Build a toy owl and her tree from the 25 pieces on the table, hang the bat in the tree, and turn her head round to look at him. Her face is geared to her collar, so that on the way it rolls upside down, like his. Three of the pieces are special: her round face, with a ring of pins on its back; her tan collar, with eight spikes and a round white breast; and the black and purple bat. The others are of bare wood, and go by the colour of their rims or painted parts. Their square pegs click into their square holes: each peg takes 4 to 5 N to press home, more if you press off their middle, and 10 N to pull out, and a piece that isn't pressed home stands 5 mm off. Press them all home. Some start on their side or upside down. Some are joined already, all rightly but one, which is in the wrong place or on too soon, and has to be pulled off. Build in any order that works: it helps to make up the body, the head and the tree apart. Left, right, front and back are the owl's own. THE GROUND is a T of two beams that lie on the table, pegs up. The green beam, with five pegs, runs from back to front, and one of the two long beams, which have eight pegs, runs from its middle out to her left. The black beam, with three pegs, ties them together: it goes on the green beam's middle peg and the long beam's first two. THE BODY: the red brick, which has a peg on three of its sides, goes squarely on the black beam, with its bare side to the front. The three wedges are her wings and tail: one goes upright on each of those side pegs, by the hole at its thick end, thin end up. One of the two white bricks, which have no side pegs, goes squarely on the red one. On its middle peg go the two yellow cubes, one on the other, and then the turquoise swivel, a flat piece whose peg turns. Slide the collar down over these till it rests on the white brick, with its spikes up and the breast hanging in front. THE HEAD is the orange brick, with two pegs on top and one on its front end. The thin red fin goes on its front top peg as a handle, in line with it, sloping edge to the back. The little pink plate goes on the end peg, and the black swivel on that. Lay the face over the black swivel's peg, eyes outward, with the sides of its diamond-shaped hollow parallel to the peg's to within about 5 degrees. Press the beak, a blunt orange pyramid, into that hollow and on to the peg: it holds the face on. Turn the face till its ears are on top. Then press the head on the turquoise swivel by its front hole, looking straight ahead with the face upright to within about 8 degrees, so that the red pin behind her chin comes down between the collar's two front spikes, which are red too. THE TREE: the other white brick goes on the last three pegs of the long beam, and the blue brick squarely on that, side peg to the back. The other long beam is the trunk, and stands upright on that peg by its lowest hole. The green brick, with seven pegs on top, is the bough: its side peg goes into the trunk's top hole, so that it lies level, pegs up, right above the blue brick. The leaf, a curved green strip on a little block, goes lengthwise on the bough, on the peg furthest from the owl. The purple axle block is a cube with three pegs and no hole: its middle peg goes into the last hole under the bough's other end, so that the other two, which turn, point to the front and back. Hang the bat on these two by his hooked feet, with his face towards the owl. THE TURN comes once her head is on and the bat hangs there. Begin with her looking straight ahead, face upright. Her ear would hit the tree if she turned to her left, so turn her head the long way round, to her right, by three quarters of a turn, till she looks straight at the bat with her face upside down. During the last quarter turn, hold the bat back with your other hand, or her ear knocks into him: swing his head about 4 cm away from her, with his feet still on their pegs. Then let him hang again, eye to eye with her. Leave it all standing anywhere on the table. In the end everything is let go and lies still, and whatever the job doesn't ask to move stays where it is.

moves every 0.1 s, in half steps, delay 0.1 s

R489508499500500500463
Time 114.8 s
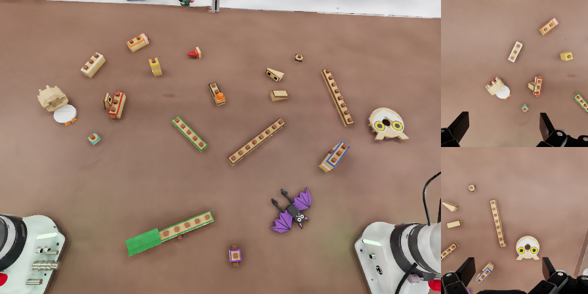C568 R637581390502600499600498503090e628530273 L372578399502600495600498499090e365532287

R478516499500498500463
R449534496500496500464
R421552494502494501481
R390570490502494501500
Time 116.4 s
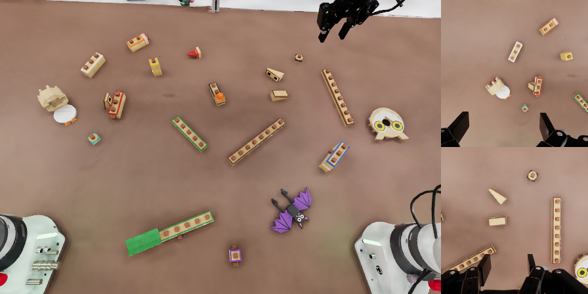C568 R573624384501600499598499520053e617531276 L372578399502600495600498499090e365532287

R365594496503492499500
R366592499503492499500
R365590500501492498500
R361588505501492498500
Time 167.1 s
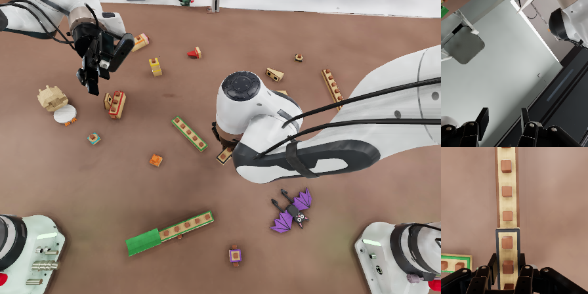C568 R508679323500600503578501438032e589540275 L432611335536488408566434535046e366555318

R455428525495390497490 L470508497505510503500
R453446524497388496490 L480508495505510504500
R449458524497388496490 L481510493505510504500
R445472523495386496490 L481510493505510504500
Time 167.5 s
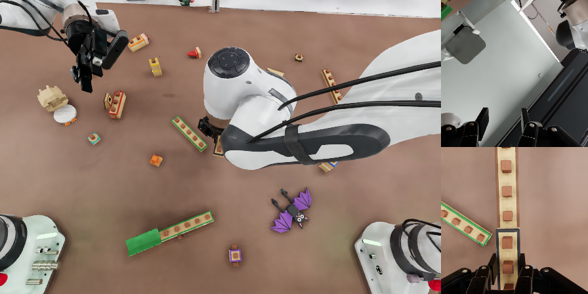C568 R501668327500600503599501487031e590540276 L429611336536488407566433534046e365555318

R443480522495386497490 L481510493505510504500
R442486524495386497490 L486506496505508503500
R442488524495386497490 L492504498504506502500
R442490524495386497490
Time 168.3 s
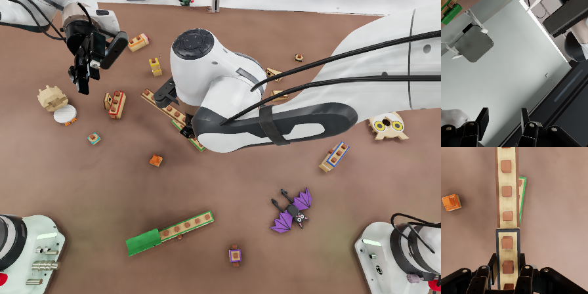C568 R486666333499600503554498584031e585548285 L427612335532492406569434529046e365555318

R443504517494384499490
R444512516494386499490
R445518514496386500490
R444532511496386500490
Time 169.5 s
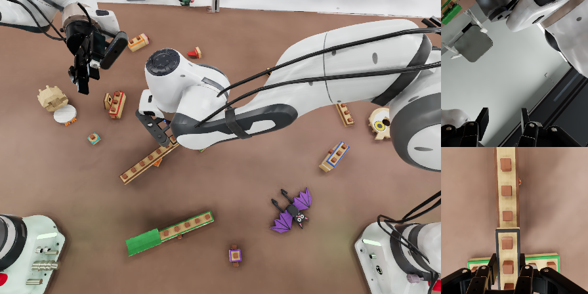C568 R470685339500600502434498575031e574570299 L427612335532491406569434529046e365555318

R490502493495492502490
R490502493495492502490
R491500491495492502490
R491500491495492502490
R491500491495492502490
R491500491494492504490
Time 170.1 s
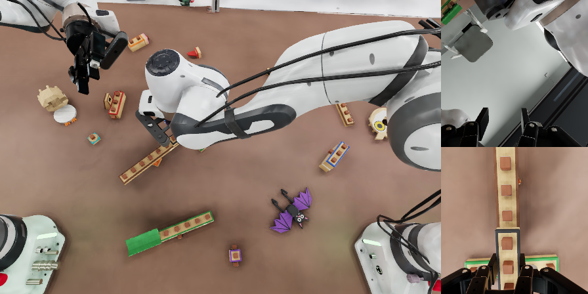C568 R469685339499600502433498574031e574571300 L427612335532491406569434529046e365555318

R493500492495494502490
R497498496495496502490
R500496500
R502494501
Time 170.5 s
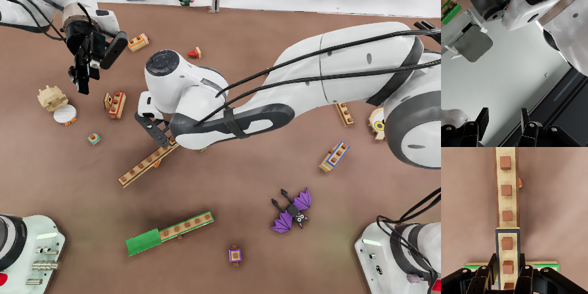C568 R468686338498600500431499572031e574572301 L427612335532491406569434529046e365555318

R502492501
R503492499
R503494499
R504496497
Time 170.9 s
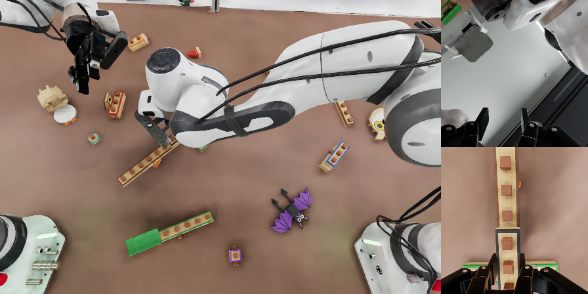C568 R468686338498600499430499572031e574572301 L427612335532491406569434529046e365555318

R504498497
R503498499
hold
hold
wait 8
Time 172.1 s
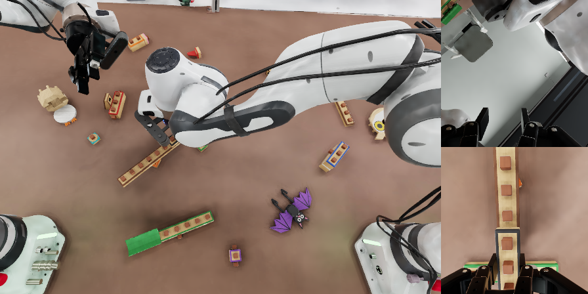C568 R468686338498600499431500572031e574572301 L427612335532491406569434529046e365555318

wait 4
R503502499507500494490
R502502501511500490490
R500504500514500489490
R496506503513500491490
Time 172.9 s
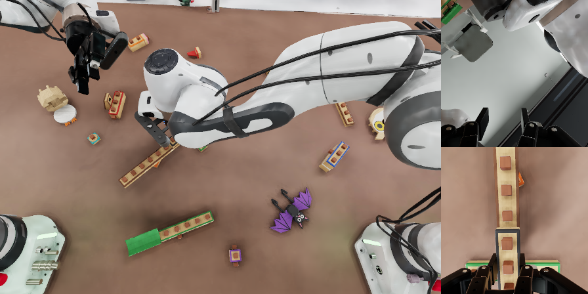C568 R469686337500600500430500572031e574572300 L427612335532491406569434530046e365555318

R497508505511502494490
R500514509509502495490
R501518512508504497490
R503522512508504497490
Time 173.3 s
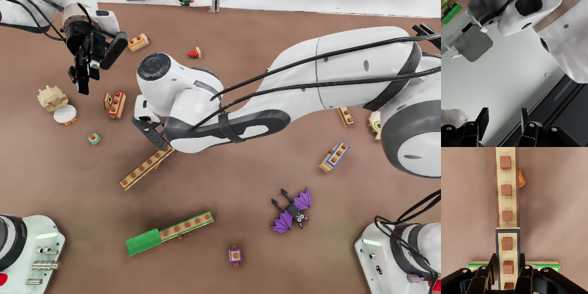C568 R468685337503600502429500571031e572572298 L427612335532491406569434530046e365555318

R506524516508504497490
R508524517508504497490
R508526517508504497490
R508528517507502499490
R506526516507502499490
R505526513505502498490
R503526512505502498490
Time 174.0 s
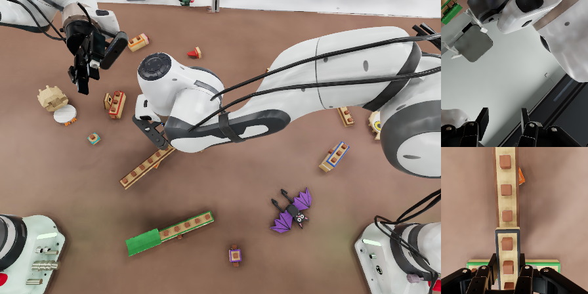C568 R469685337503600503430500571031e572572298 L427612335532491406569434529046e365555318

R503526512505502498490
R503526512505502498490
R502524510
R499520506
R496512505
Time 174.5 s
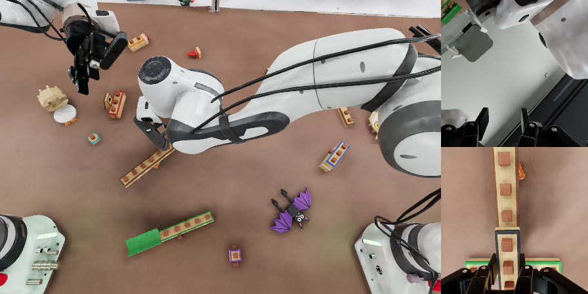C568 R470688338504600505430500571031e572572298 L427612335532491406569434529046e365555318

R496506503
R496506500
R496506500
R496506500
R496506500506502496490
R496504500513502491490
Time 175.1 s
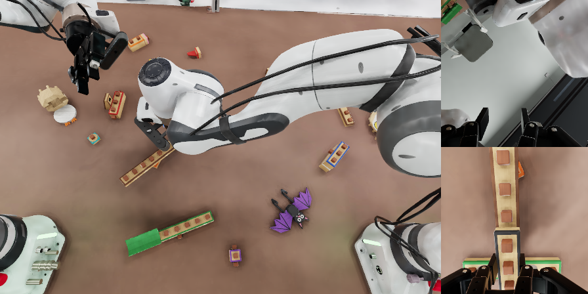C568 R470688339505600506430499571031e571573298 L427612335532491406569434529046e365555318

R496504500518502486490
R495502497522502482490
R495502497516502485490
R494502499509502491490
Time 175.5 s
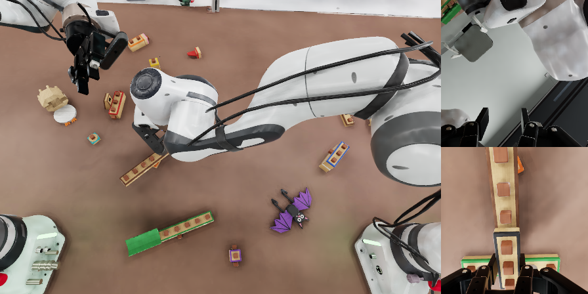C568 R470688339510598514430497572031e569574296 L427612335532491406569434529046e365555318

R495500502
R495500502
R495500502
R495500502
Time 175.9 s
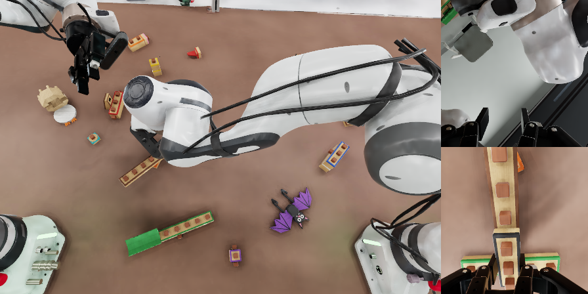C568 R470689339513598517430497572031e567575294 L427612335532491406569434529046e365555318

R495500502
R495500502
R495500502
R496500500
R496500500
R496500500
R496500500
R496500500
R496500500
R496500500
R496500500
R496500500
R495502502
R495502502
R495504502
R495506502
R495508502
R495510502
R495512502
R495514502
R496518500
R496520500
R496520500
R496520500
R496520500
R496520500
R496520500
R496520500
R496520500
R496520500
R499518502507500494490
R500516504515502487490
R501514507523502480490
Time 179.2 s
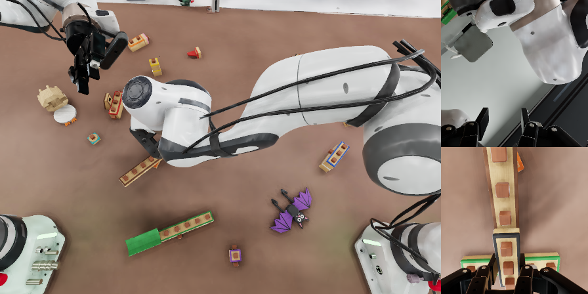C568 R470689339514597518431497572031e566576293 L427612335532491406569434530046e365555318

R503512508524504476490
R502512510519502483490
R504514511510502489490
R502514510504502495490
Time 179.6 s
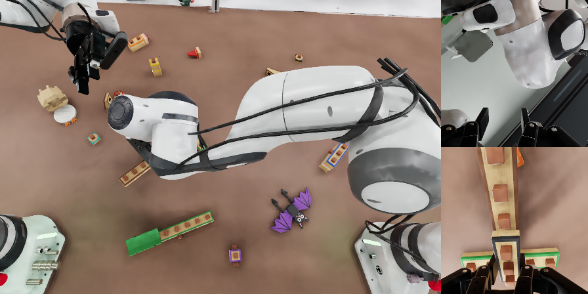C568 R470688339524593529431496572031e561579289 L427612335532491406569434530046e365555318

R502516510
R505516509
R506518507499504497490
R506518505
R508520502
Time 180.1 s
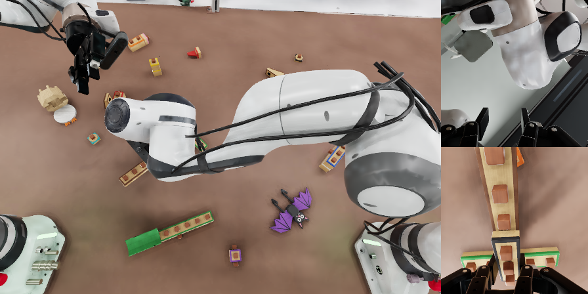C568 R470688339525592529431496572031e561580288 L427612335532491406569434530046e365555318

R506520496496500498490
R505522494
R502522492
R500522491496498500490
R495522491497500501490
R493522492497502501490
R494522495
R493522497
R494522499498500504490
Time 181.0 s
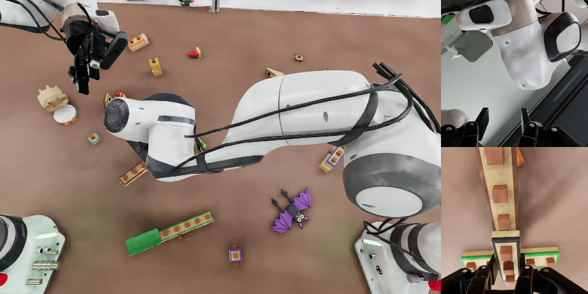C568 R470688339526592529431496572031e560580288 L427612335532491406569434530046e365555318

R496522500499498502490
R497522501
R500524500
R501524498497500501490
R502524496
R502524496
R502524496
R501524498
R502524496
R502524496
R502524496
R502524496
R502524496
R500514500
R499502502
R499504502
R499504502
R499506502
R499508502
R499508502
R499508502
R499508502
R499508502
R499508502
R499508502
R499508502
R499508502
R499508502
R499508502
R499508502
R499508502
R499508502
R499508502
R499508502507500494490
R499506502515500487490
R499506502520500481490
R498506499524500476490
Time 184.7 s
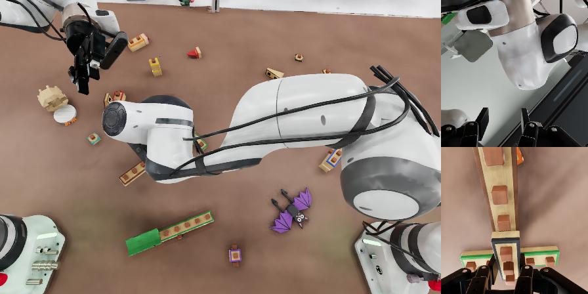C568 R470688340528590533431495572031e559582287 L427612335532491406569434530046e365555318

R499508497517500482490
R497508496510500489490
R497508496
R497510496
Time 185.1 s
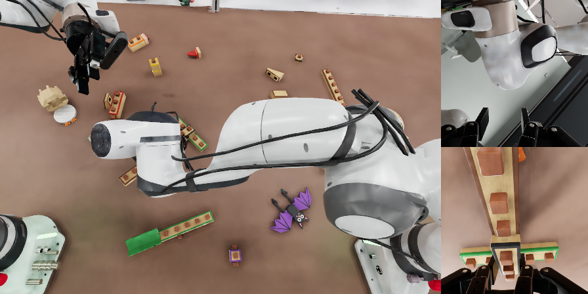C568 R470688340536584542430494572031e555587282 L427612335532491406569434530046e365555318

R497510496
R497510496
R497510496
R497510496
R497510496
R496510494
R496510494
R498510495
R498510495
R498510495
R498510495
R498510495
R498510495
R496510494
R496510494
R496510494
R496510494
R496510494
R496510494
R496510494
R496510494
R496510494
R496510494
R496510494
R496510494
R497512492
R497514492
R497516492
R497518492
R497520492
R497522492
R497524492
R495526491
R495530491
R495530491
R495530491
R495530491
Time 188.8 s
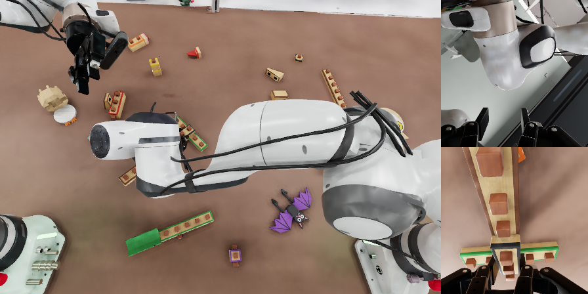C568 R470688340536583542431494572031e554588282 L427612335532491406569434530046e365555318

R495530491
R495530491
R495530491
R495530491
R495530491
R496526489503500495490
R496522489510500487490
R496518489516500481490
R497514488520500476490
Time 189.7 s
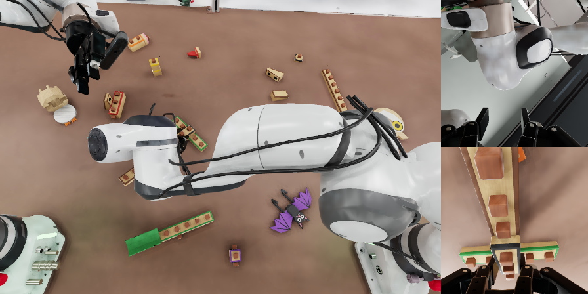C568 R470688340539581545430494572031e553591280 L427612335532491406569434530046e365555318

R496514485513500482490
R494516484505500489490
R493518486
R493518486492498498490
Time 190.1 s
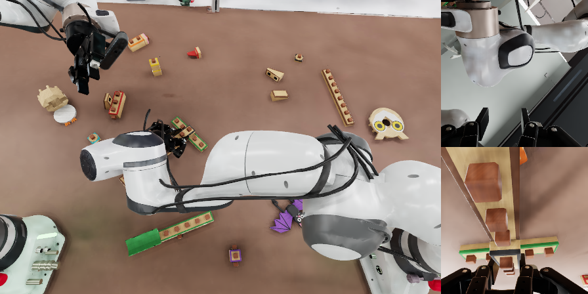C568 R471688340546572552431492572031e550600275 L427612335532491406569434530046e365555318

R493518488491498500490
R490520489490498502490
R489518490490498502490
R487518494490498502490
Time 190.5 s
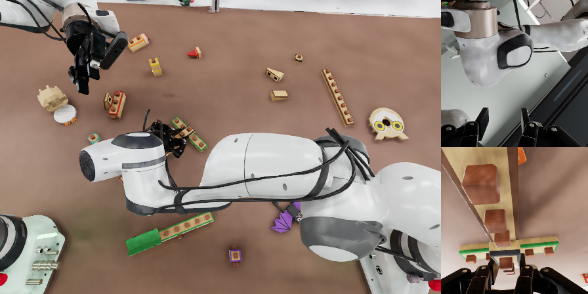C568 R471688340546571553431492572031e549602274 L427612335532491406569434530046e365555318

R491518496490494502490
R492518498491492500490
R496518500491492500490
R499520502491492500490
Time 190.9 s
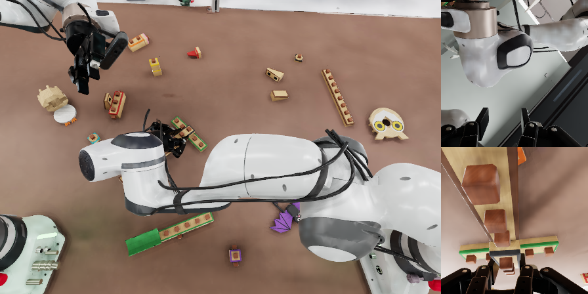C568 R470688340546571553431492572031e549603274 L427612335532491406569434530046e365555318

R502520501492496498490
R504522500492498498490
R505522498490498498490
R507524494490498498490
R504524491490496498490
R503524488489494499490
R501524489489494499490
R499526488489494499490
R500526491489496499490
R499526493489496499490
R499526493489496499490
R499526493489496499490
R499526493489496499490
R499526493489496499490
R499526493489496499490
R499526493489496499490
R499526493489496499490
R499526493489496499490
R498512495491496500490
R499500497494496499490
R499502497492496498490
R498502495491496500490
R498504495491496500490
R498504495491496500490
R498506495491496500490
R498508495491496500490
R498508495491496500490
R500508496491496500490
R500508496491496500490
R500508496491496500490
R500508496491496500490
R500508496492496498490
R500508496492496498490
R500508496492496498490
R500508496492496498490
R500508496492496498490
R500508496492496498490
R500508496492496498490
R500508496492496498490
R500508496492496498490
R498508495491496500490
R497508496489496499490
R497508496489496499490
R497508496489496499490
R497508496491496500490
R498508495491498500490
R498508495493500501490
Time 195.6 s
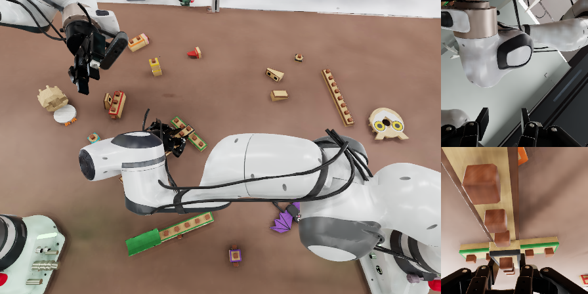C568 R470688340546571553430493571031e549603274 L427612335532491406569434530046e365555318

R498508495493500501490
R498508495493500501490
R498508495495500502490
R498508495495500502490
R496508494495500502490
R498508495495500502490
R498508495495500502490
R498508495495500502490
R498508495495500502490
R498508495495500502490
R498508495
R498508495
R498508495
R496508494
R496508494
R496508494
R496508494
R496508494
R496508494
R496508494
R496508494
R496508494
R496508494
R497508492
R497510492
R497512492
R497514492
R497516492
R497518492
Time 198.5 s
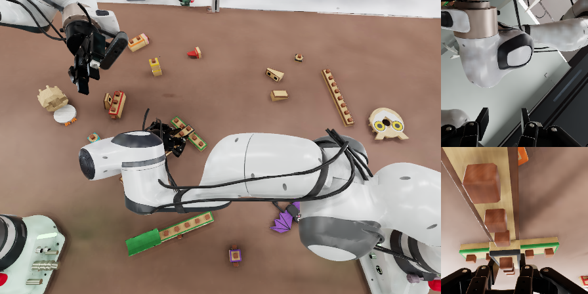C568 R470688340546572552430494571031e549604274 L427612335532491406569434530046e365555318

R497520492
R497522492
R497524492
R497528492
R497528492
R497528492
R497528492
R497528492
R497528492
R497528492
R497528492
R497528492
R498524490501502494490
R500520491509502486490
R505516489516500485490
R505516489515498487490
R502516486510498494490
